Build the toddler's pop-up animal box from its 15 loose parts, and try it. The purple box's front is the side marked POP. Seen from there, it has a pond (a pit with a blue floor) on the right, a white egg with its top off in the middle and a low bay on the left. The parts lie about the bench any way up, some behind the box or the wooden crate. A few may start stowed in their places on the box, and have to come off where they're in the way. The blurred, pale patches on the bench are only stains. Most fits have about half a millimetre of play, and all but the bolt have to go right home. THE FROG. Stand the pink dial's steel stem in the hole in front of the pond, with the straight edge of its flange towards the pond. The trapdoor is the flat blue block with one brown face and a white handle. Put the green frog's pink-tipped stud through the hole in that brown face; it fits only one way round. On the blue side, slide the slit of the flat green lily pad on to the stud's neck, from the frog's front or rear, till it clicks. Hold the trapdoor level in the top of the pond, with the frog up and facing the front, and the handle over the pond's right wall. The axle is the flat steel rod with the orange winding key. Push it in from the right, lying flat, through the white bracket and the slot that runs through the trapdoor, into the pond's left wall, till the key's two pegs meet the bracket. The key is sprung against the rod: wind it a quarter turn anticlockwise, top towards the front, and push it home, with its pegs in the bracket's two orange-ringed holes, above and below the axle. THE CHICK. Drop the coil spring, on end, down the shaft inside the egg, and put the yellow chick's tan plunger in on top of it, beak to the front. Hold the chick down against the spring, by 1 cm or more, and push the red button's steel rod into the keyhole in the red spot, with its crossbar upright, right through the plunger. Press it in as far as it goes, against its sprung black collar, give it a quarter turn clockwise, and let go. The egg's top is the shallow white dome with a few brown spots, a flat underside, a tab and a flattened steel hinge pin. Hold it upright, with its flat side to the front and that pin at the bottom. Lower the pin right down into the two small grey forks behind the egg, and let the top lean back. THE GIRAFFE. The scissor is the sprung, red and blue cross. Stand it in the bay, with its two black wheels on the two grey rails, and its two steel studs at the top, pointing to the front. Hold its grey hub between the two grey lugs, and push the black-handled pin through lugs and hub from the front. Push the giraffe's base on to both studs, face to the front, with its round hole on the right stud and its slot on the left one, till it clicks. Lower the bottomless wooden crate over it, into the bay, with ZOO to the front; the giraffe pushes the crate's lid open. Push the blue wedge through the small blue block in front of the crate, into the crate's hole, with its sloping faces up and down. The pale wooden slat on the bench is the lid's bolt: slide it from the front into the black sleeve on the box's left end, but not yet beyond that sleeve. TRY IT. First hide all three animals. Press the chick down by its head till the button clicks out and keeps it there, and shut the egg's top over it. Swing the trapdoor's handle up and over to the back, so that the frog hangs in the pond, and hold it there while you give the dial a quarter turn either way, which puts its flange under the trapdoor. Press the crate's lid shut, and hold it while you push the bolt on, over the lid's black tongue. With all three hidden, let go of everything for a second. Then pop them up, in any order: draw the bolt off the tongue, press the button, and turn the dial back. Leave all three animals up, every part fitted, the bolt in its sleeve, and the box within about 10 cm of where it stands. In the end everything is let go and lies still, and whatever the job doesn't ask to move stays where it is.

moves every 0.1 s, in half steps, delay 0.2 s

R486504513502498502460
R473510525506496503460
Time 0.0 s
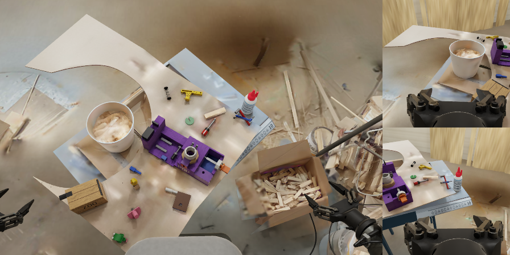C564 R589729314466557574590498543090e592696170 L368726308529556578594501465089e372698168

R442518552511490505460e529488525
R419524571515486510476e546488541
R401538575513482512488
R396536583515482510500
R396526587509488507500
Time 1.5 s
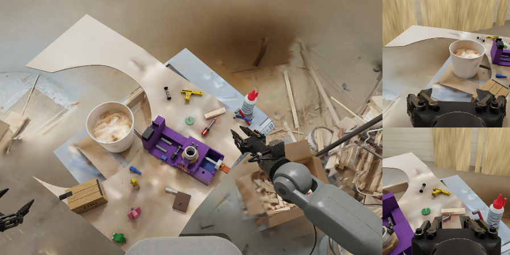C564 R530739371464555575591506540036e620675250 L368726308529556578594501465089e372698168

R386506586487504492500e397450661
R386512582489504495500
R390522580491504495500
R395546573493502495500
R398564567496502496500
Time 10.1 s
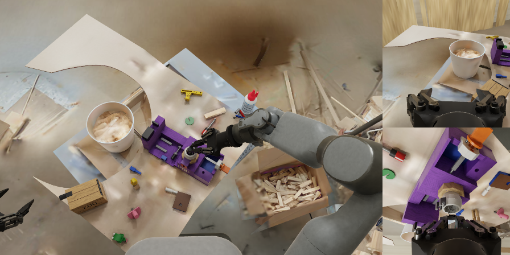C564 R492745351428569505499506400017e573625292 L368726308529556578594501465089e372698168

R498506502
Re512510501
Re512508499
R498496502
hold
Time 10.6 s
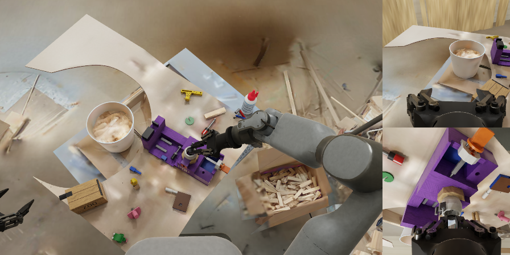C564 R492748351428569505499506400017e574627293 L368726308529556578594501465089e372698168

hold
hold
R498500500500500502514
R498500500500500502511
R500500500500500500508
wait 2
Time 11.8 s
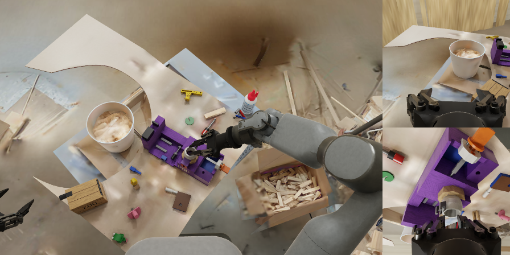C564 R492747351427568505499506400027e576628293 L368727308529556578593501464084e372698168

R548458501503502512500 L586528520504520500476e479458508
R580452505506504533500 L605542518500522498487
R601448512510506551500e653606431 L612542521500524498500
R627462514511512564500e666658422 L616542523500526498500
R631458517514514574500 L614538523502526498500e452482553
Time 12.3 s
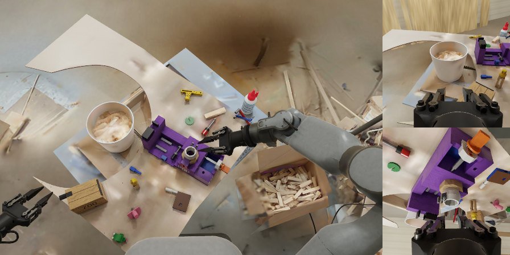C564 R502737350417555506499509400027e588633285 L387733313540554574587502452036e367693171

R635470515506518571500 L614538523502526498500e447480562
R629480515498520566500 L615542519500526498500
R610486508477532562500 L612542521502524498500
R593498498455540557500e533576421 L612540521502524498500
R568510484438540551500e534542395 L607538518502524500500
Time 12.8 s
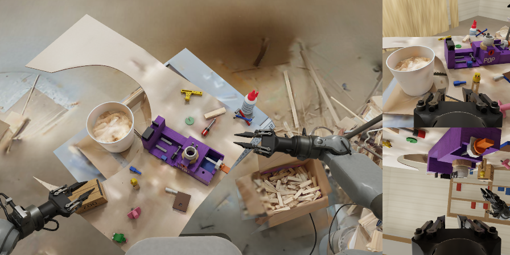C564 R531724353402498518481508402027e615672267 L415743320556552564574502433035e354690188

R552502482430542550500 L596534519502522500500
R549500477426542548500 L567526514500516498500
R549496477424540546500 L542520507500510500500
R551488476421532541500 L517510506
R553480478419526539500 L506502501
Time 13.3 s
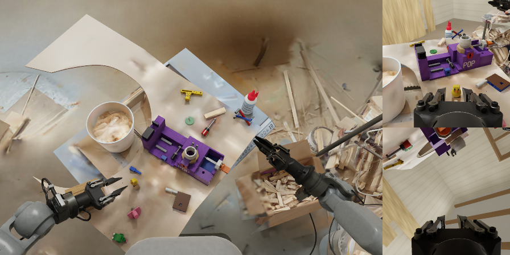C564 R546725353423482561459440431027e621681240 L439751324567551554561503421035e343685213

R557474480418522535500
R555474478416516533500
R545478477418516533500
R531486477417518537500
R497504472414520545500
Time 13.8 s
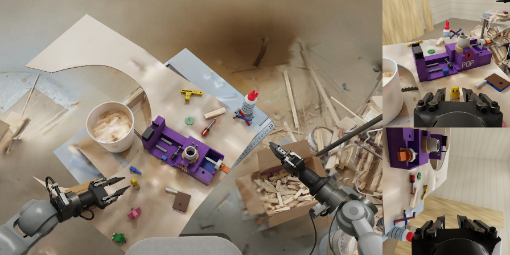C564 R558725349438519576481402509027e617681205 L440752324567551553560504420035e343684216

R476516465407524554500
R457524457402528561500
R445526453402528563500
R443526455409526560500
R452520466422524551500
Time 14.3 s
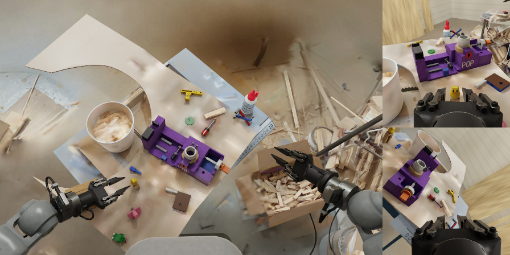C564 R558728342439547564529438573027e616674203 L440752324567551553560504420035e343684216

R470516480446518536500
R479512488465510522500
R491508493483504510500
R496502498
hold
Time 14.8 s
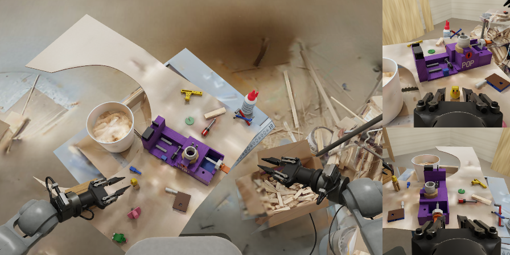C564 R549732335430554547555498583027e619674210 L440752324567551554560504420035e343684217

hold
L507510505
L513520508
L521528508
L525532511
L519524506
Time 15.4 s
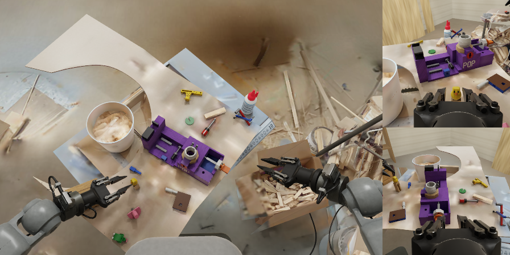C564 R549733335430554547555499583027e619674210 L442754326567550554561504421035e342683221

L512516501
L506508501498500500466
L502504498498500500466
L500502498498500500478
L500502498500500500486
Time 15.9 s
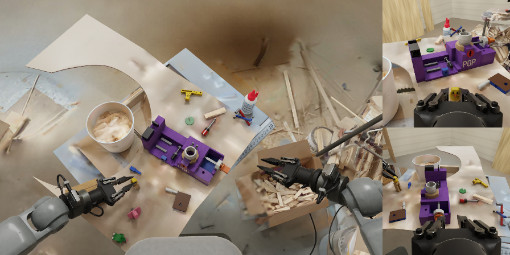C564 R549733335430554547555499583027e619674210 L445758328567551554561504421023e341681229

L500502498500500500486
L500502498500500500486
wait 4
L500490498
L500478498
L515448508500498500490
L532424518502494498490
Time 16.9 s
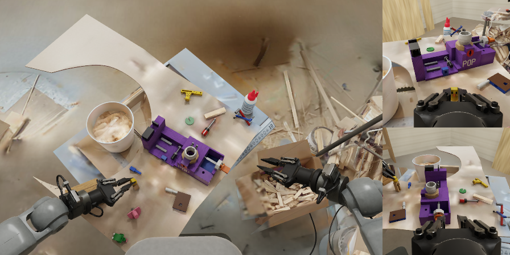C564 R549733335430554547555499583027e619674210 L445757327567552554561503421016e341681229

L561410531504490498490
L580412537504486500490
L596412539506486501490
L602418540504486500490
L606430542504484500490
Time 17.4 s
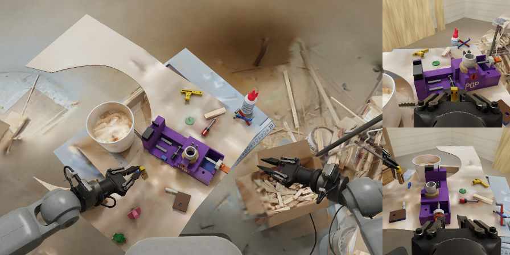C564 R549733335430554547555499583027e619674210 L454742334561552560569502428016e341678237

L609438549506482501490
L613456547504482500490
L613466551504480500490
L590484542502484500490
L571496534502490498490
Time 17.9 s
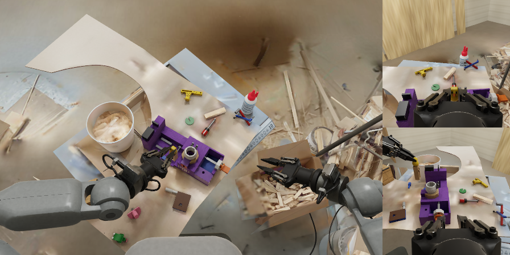C564 R549733335430554547555499583027e619674210 L483727347546552572582504444016e360665283

L534506522502492498490
L513510508
L504506504
hold
L502496502
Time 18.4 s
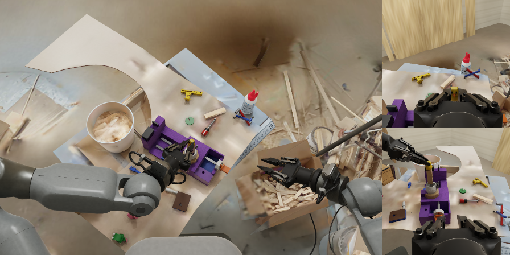C564 R549733335430554547555499583027e619674210 L494728352541551576586505450016e376664300

L500496502
L500496502
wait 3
L500502500
L498506500500498502490
L498506500
L500508498
L498512500
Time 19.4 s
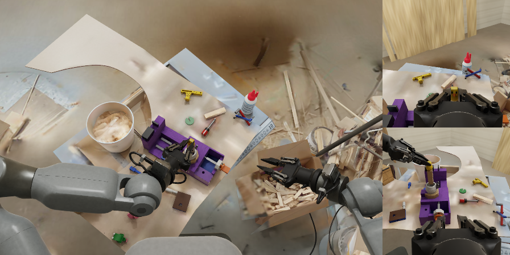C564 R549733335430554547555499583027e619674210 L494728353541550576587505450016e377664301

L498512500
L500512500
L500512500
L500514498
L500514498
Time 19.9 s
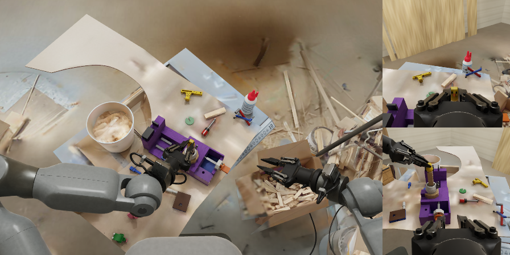C564 R549733335430554547555499583027e619674210 L494730353540550576587505451016e377665301

L500514500
L498514500
L498514500
L500514500
L500514498
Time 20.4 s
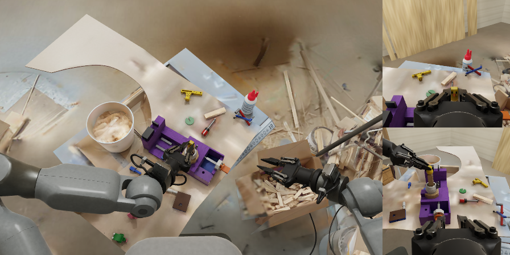C564 R549733335430554547555499583027e619674210 L494732353540550576587506451016e378666302

L500512498
L500514498
L500514500
L498514500
L500512498
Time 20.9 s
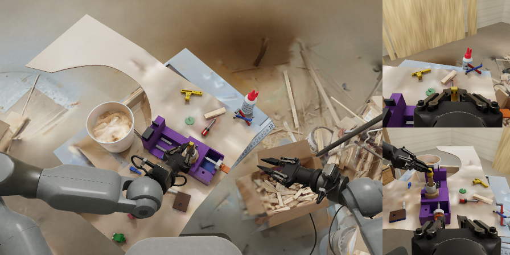C564 R549733335430554547555499583027e619674210 L494735353540550576587506451016e378668302

L500510498
L500506498
hold
hold
hold
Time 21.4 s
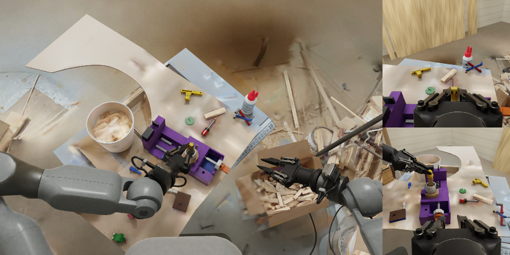C564 R549733335430554547555499583027e619674210 L494736353540551576587505451016e378669303

L500504500
L498506500
L498504500
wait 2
L500502500
L500504500
L500506500
L500506500
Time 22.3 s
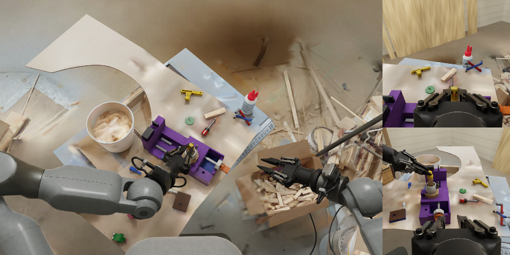C564 R549733335430554547555499583027e619674210 L494737353540551576587506451016e378669303

L500506500
L500506498
L500506498
L500508498
L500512500
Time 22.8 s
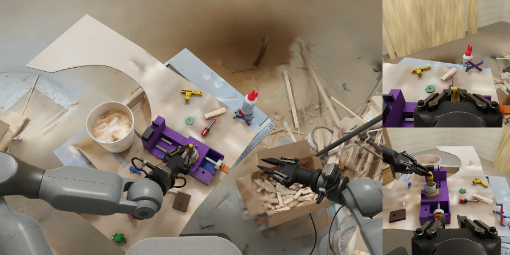C564 R549733335430554547555499583027e619674210 L494738353540551576587505451016e378670303

L498514500
L498512500
L498512500
L498512500
L498514500
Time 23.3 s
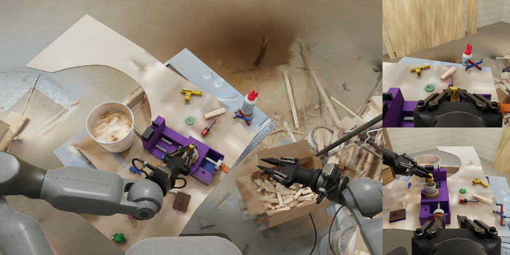C564 R549733335430554547555499583027e619674210 L494740352540550576587505451016e379671303

L498512500
L498512500
L498512500
L498512500
L498510500
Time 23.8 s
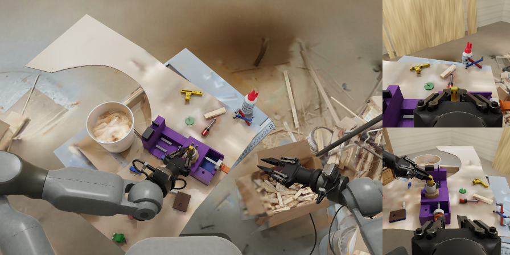C564 R549733335430554547555499583027e619674210 L494742352540550576587505451016e379672303

L498508500
L498504500
L498504500
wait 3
L498502500498498502514
L498502500498498502511
L500498500500500500508
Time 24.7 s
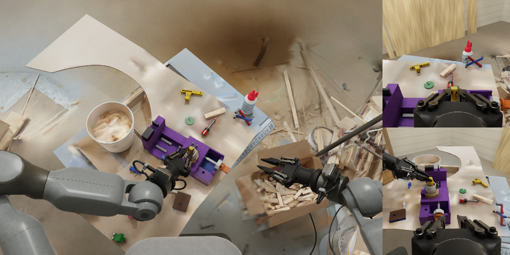C564 R549733335430554547555499583027e619674210 L494744352540551576587505451016e379673304

hold
hold
hold
hold
R488510513501492492512
R479520524504482482512
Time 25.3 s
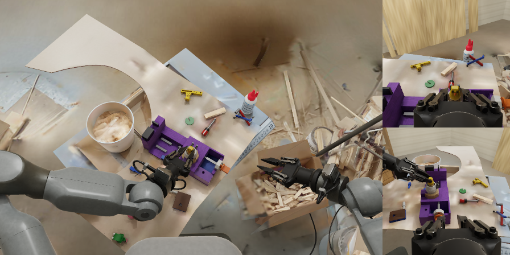C564 R549733335430554547555499583027e619674212 L493744352539551576587506451025e379673304

R452534547508460465508 L498494496
R434548565509446453500 L495490489
R412550583512436447500 L490478485500508502500
R403554588514432445500 L488470481500514502500
R397550591514430445500 L489470491499534506500
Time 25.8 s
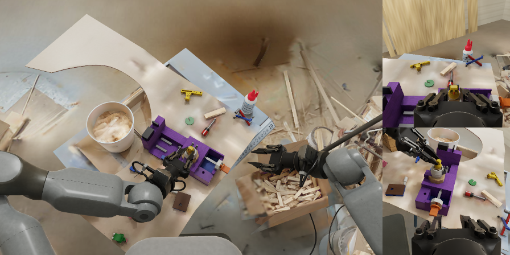C564 R542743345438573530525482595038e621679236 L493743351541552575586505450025e377672302

R397550589515430443500 L492476497497554510500
R397552587513430443500 L484482520497558512500
R428528550508458469500 L485492522499538508500
R432530551508460467500 L485496528499540508500
R467524539507472473500e438464571 L493502511497536508500
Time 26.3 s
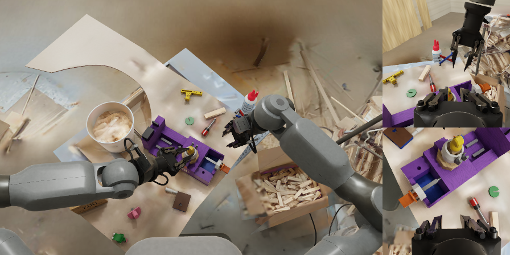C564 R522757365470595511458476588038e605684287 L493737347564557552559507419025e365663290

R439530543506462468500e405454588 L480496534499544510500
R446542566511450453500 L492500517495566511500
R447528542508466469500 L484498534499544510500
R457516521502478482500e431464540 L484496538501546512500
R479516528504480480500e434458535 L490498521496572514500
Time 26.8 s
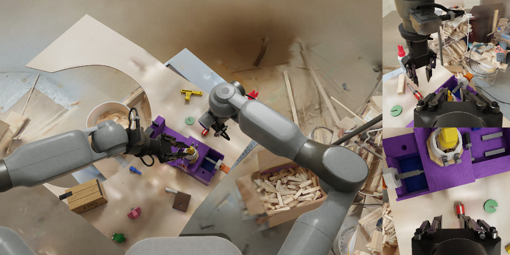C564 R511766377496599512426489566038e584678307 L493737348576563516516506401025e369658292

R485508522506486485500 L488496539496572514500
R491502507503494494500 L487500543496564514500
R502498504 L492500535499546508500
R502498504e492470501 L496500532502528504500
R502498504e492470501 L494502517500512504500
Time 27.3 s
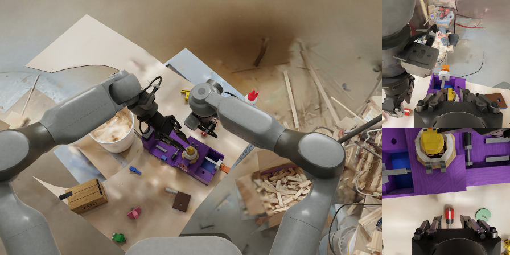C564 R506769381505599514418496557038e573673313 L491736350563570468454501411025e390657307

R506496505 L501502510
L497502506
hold
hold
hold
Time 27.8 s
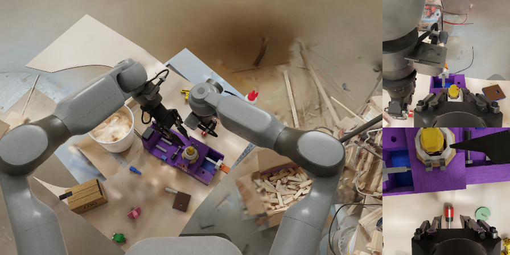C564 R507768382505599515418496557038e572670314 L490736353559572463447500416025e398659311

hold
hold
hold
hold
R502512500
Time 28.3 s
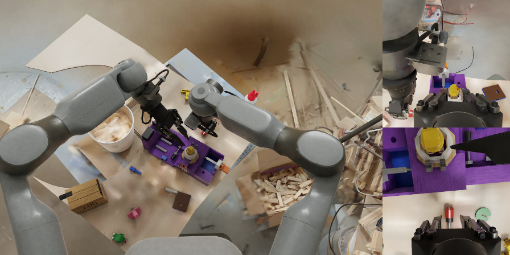C564 R507768381505599515418496557038e572669314 L490736353559572463447500415025e398659311

R504526500
R506540501
R508548501e487504507
R506538501e487496505
R508520501
R502506504498500500462
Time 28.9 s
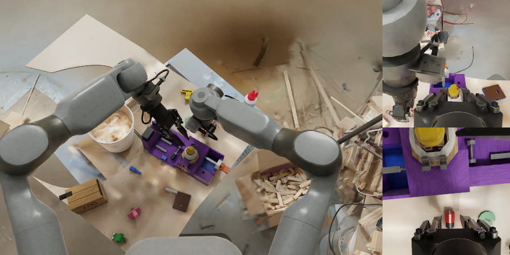C564 R507776382504599515418495557038e571671314 L490736353559572463447500415025e398659311

R500502502498500500462
R500502500500502500475
R500502498500500500482
R500502496500500500482
R502502498500500500482
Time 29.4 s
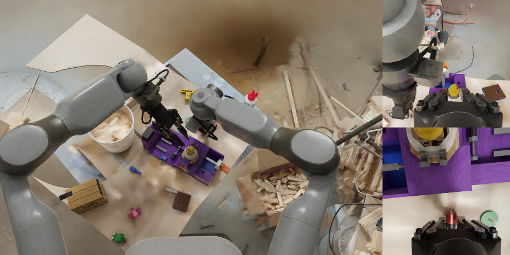C564 R507777383505599514418496557020e569670315 L490736353559572463447500415025e398659311

hold
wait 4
R500490500
R500478500
R499448488498496498490
R496422479498492498490
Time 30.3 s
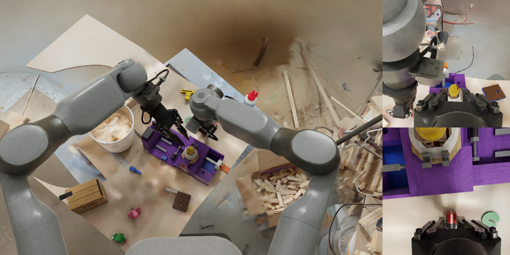C564 R508777382505599514418496557020e570669314 L490736353559572463447500415025e398659311

R493404459495484493490e502422484
R495400439493480489490e498408480
R500396430494474485490
R499398421491472487490
R495398419491474487490e490406467
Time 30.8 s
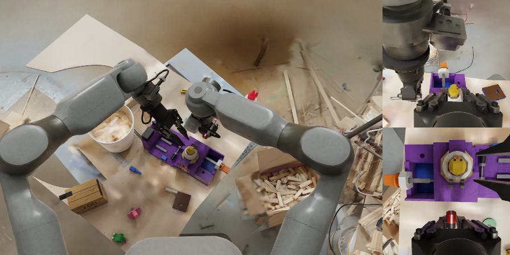C564 R508758370511599508412506547020e571656311 L490736353559572463447500415025e398659311

R495396421491474487490e480398462
R496404425496474485490
R489418424499476488490
R462458429513486495490e473420459
R441492437526496501490e460422461
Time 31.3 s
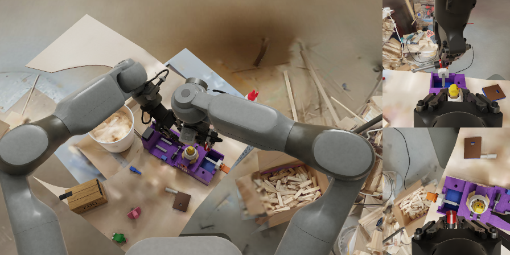C564 R507736348521598502405520524020e568637303 L490736353559572463447500415025e398659311

R429524436536506506490
R412540438541514515490
R413554436530516518490
R416562438520516516490e420504529
R436586446496516514490e438538547
